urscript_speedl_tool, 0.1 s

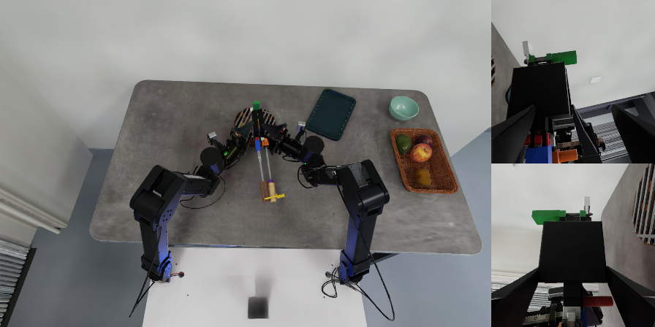R 78 794 576, -83 -5 55, 1 100 10, 76. L 30 758 558, 63 -15 76, 3 -98 -21, 86. Camera 979, 2 87 49, 100 -2 0

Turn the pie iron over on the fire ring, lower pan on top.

speedl(in_tool([0.002, -0.006, 0.000, 0.03, -0.01, -0.02]), a=5) # right
rq_move(154) # right
speedl(in_tool([0.000, 0.000, 0.000, 0.00, 0.00, 0.00]), a=5) # left
rq_move(0) # left
